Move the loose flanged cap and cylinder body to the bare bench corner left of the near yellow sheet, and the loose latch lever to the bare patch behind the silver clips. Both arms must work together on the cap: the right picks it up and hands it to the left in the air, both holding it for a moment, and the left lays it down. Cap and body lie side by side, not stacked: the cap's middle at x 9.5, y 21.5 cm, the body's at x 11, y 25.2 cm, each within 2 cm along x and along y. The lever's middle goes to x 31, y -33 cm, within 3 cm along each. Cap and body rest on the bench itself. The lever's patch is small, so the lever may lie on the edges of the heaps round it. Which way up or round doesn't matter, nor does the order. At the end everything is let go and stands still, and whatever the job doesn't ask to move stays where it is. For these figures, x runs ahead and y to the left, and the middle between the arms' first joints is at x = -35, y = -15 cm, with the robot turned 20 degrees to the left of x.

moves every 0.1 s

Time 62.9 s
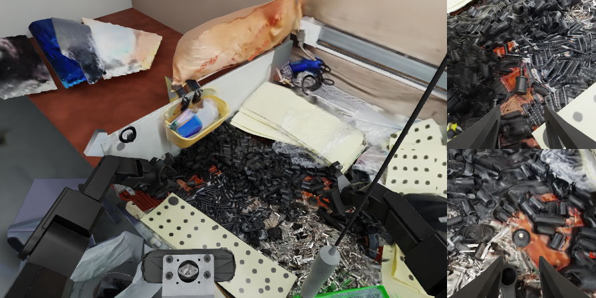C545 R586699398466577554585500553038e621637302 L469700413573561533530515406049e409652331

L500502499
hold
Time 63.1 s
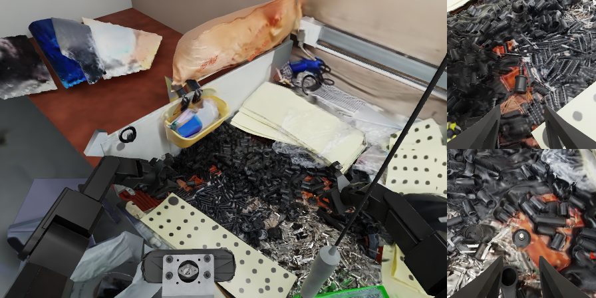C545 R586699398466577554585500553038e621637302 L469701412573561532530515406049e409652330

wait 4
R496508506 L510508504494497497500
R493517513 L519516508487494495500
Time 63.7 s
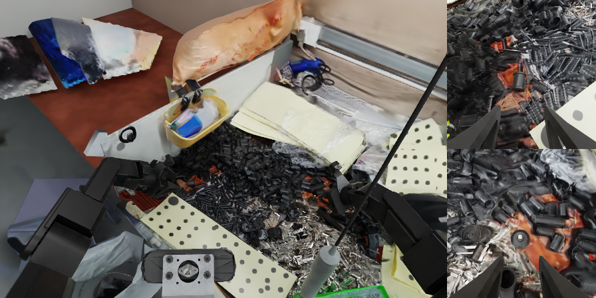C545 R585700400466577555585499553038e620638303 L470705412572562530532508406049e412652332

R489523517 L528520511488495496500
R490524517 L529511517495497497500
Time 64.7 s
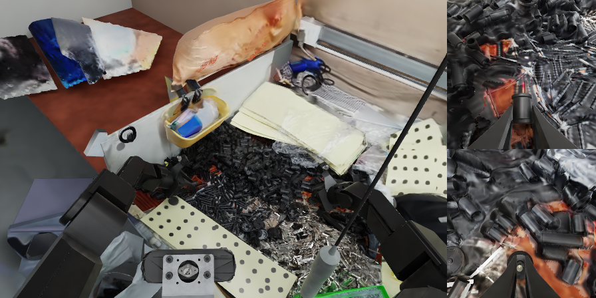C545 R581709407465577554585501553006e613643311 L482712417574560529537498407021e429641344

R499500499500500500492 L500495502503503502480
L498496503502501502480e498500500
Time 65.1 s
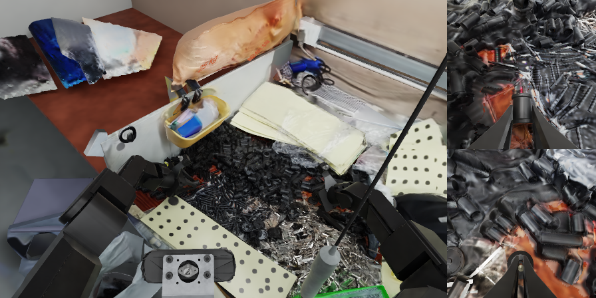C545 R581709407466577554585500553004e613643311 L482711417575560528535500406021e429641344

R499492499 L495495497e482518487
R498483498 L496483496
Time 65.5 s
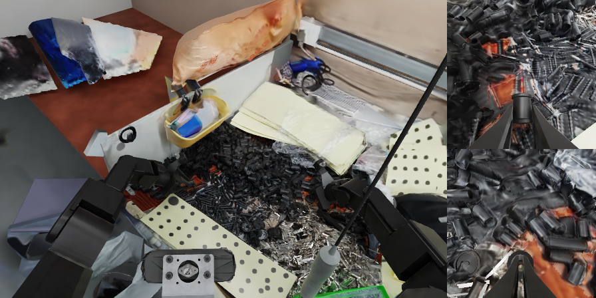C545 R578704406465578553584502554004e614642310 L478707415571564528537499407021e421649337

R504476499 L504476497503501496490
R504487500 L506484501504501497490
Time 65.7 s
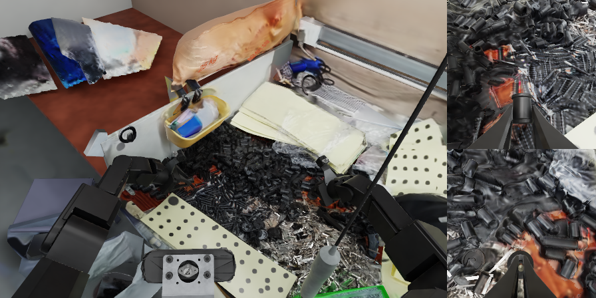C545 R579701406465577553584501554004e615640309 L478703414573563528536500407021e418652335

R502495500 L505494500
R502495500 L503496500
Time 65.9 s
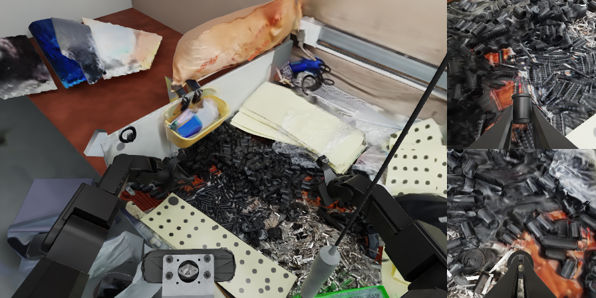C545 R578701406465577553584501554004e615640309 L479702415573562529536501407021e418652335

R502495500 L502498499
R503496500 L502499499
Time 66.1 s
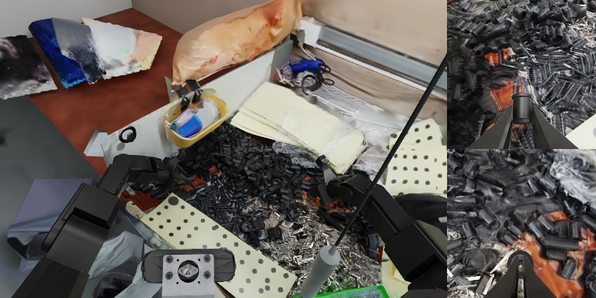C545 R578701406465577553584501554004e615640309 L479702414573562529536501407021e418652335

R504496500 L502499499
R504497500
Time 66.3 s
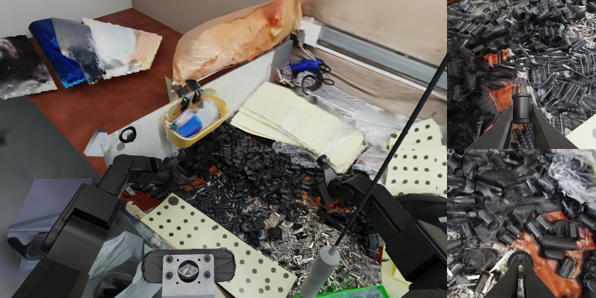C545 R579700406465577554584501554004e616640309 L479702414573562529536501407021e418652335

R502498500
hold
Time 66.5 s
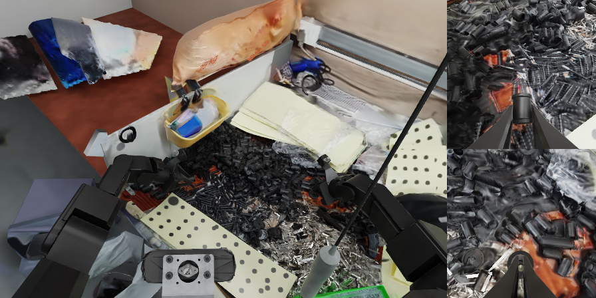C545 R579700406465577554584501554004e616640309 L479702414573562529536501407021e418653334

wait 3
R491494499501498501496 L493500498500495500490
R483489498501496501496 L486500497500490500490
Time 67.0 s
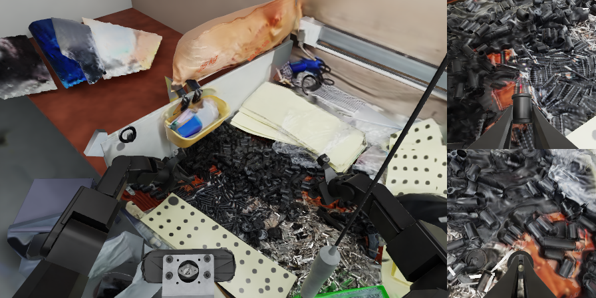C545 R578699406465577554584501554004e616640309 L479702415572562531539501408021e418654333

R467480496503492503496 L479500493501482499490
R456476494504489504496 L476498493501476499490
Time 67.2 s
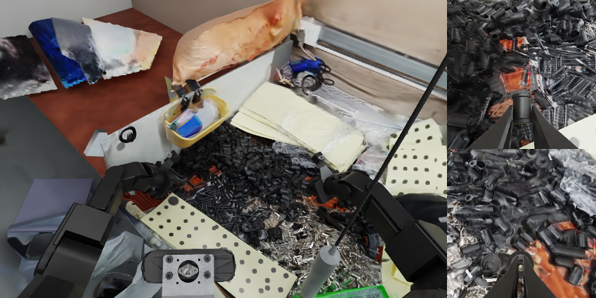C545 R571695404460575553581502559004e616640309 L472704413565563542555499417021e415664323

R447476493505487504496 L481492491503474498490
R443480492505487504496 L483488494503473498490
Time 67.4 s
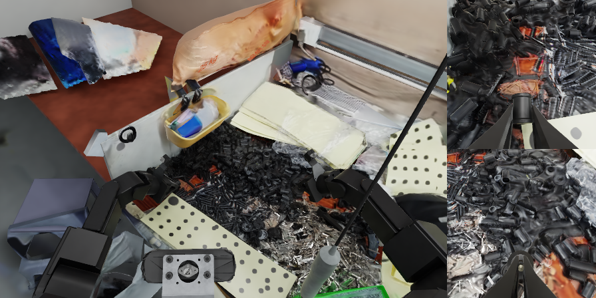C545 R563690403454572552576502565004e616640309 L465705411554564555572500430021e415672313

R438486492504487505496 L487484495504473498490
R433490492504486505496 L490486495504473498490
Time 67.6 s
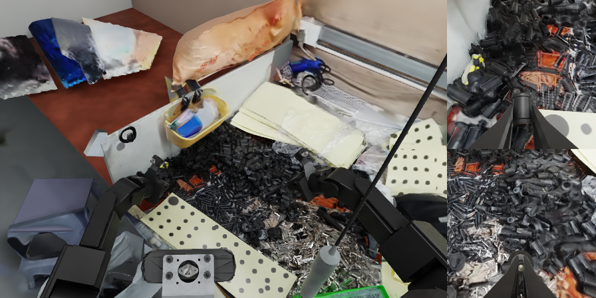C545 R553687401448569550571502570004e614641310 L458704411540563566585500448021e417678305

R429494492504485505496 L497489493503474498490
R431495491505485505496 L494491493502473498490
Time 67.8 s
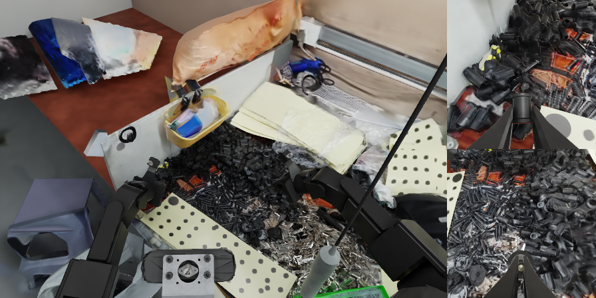C545 R541686399442566547564503577004e611644312 L455703409525563574594501467021e422683299

R434496492505486505496 L489491494502472498490
R435498491504487504496 L487492494502472498490
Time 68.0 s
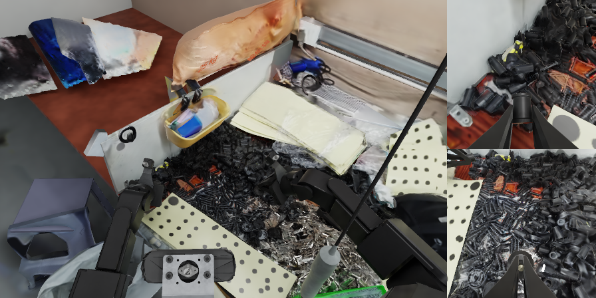C545 R530686397436563544558502582004e607646315 L450702408509562578599502488021e428686295

R437497492504487504496 L483496492502473498490
R439496492504487504496 L479499491501473498490
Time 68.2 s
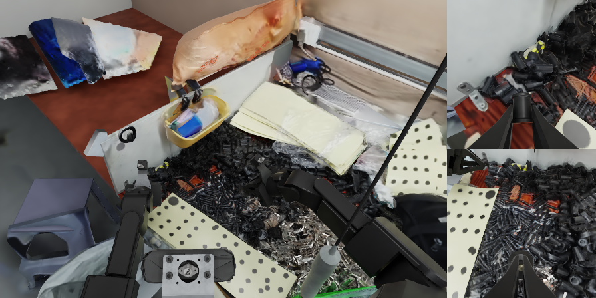C545 R519685395431560540551501586004e603649318 L445702406493561579600501508021e434688293

R454497494503491503496 L475512493500484498490
R467499496502494502496 L477522496500496498490
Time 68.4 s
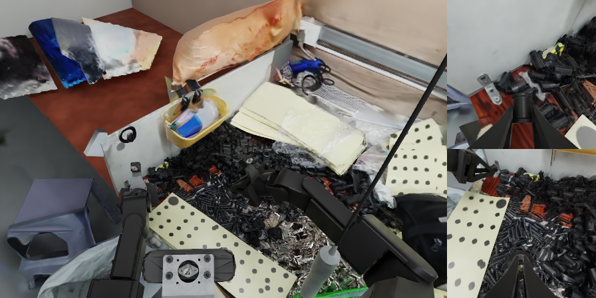C545 R512684394428558537547501588004e600650320 L442702405486560579599500517021e437688292

R483501497501496501496 L481527497e482500495
R490500499 L483529497497499501490e482499498
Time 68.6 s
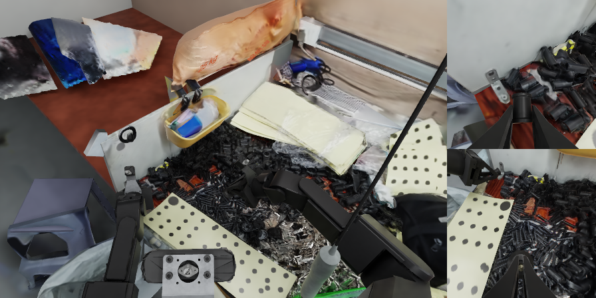C545 R509684393426557536544501590004e599651321 L436706405486559579598498518021e434688290

R494500501 L493523499497501502490
R494501501 L503520500
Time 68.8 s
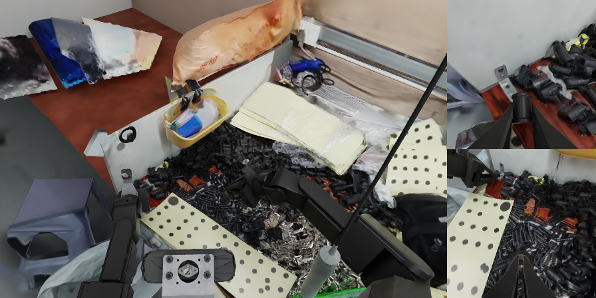C545 R509684393426557536544501590004e599651321 L434709405485560579598499519021e431688290

R494501500 L505515500
R495501500 L504510499
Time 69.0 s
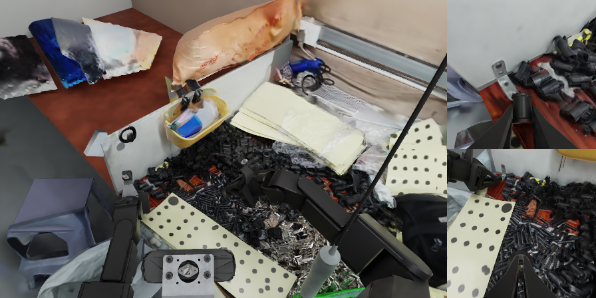C545 R508684393426557535543501590004e598651322 L434711405486560579598499518021e431688290

R498502501 L504506500
R500502501 L504505500
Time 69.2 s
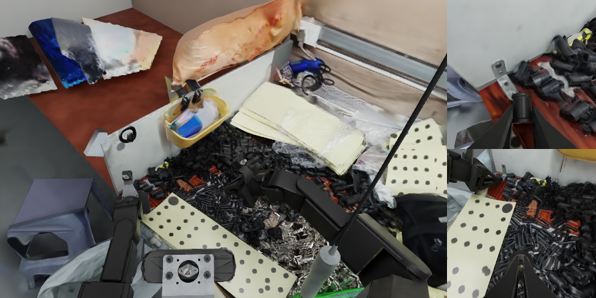C545 R508684393426557535543501590004e598651322 L435711405486560579598499518021e431688290

L504505500499501500521
L504505500499501500521
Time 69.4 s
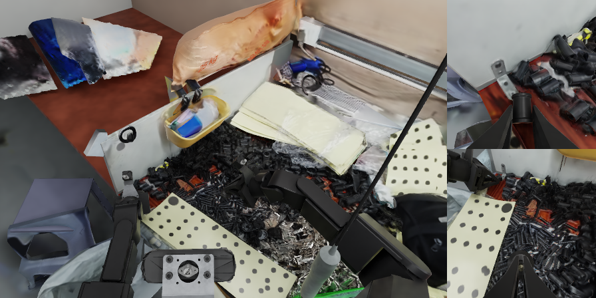C545 R508684393426557535543501590004e598651322 L435711405486560579598499518029e431688290

L504505500499501500518
L502505500
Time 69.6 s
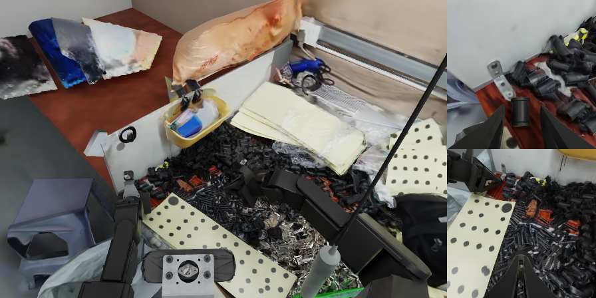C545 R508684393426557535543501590004e598651322 L435711405487560579599499517039e431688290

L501504500
L501504499
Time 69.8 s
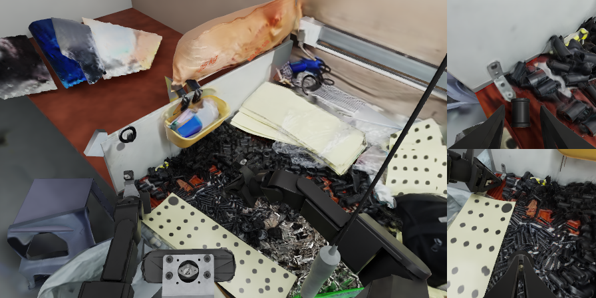C545 R508684393426557535543501590004e598651322 L435711405487560579599499517039e431688291

L501504499
L501499496
L501494493
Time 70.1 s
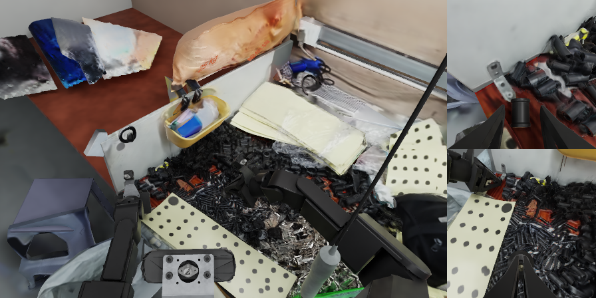C545 R508684393426557535543501590004e598651322 L435711405487560579599499517039e431688291

L504481487
L507469482
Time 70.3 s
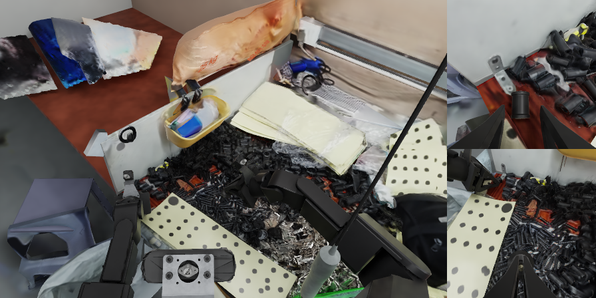C545 R508684393426557535543501590004e598651322 L436710402487564576598499517039e431689289

L523458479507511501500
L536448481512521502500
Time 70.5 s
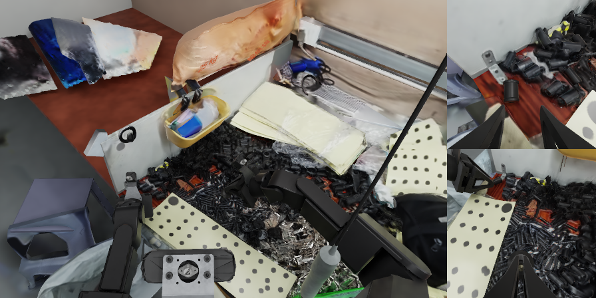C545 R508684393426557535543501590004e598651322 L442705397495562578600499507039e430690285

L541451483513526502509
L536460486514527503509
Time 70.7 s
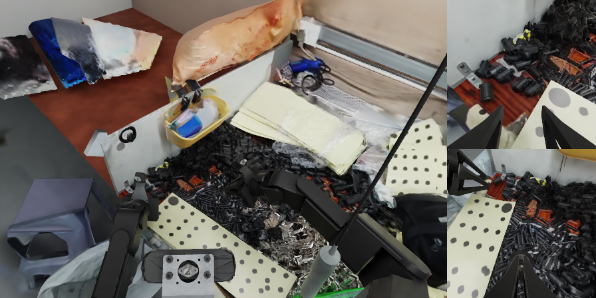C545 R508684393426557535543501590004e598651322 L451699394510557582599500488045e426690282

L536468488513528503509
L537473487512528502505
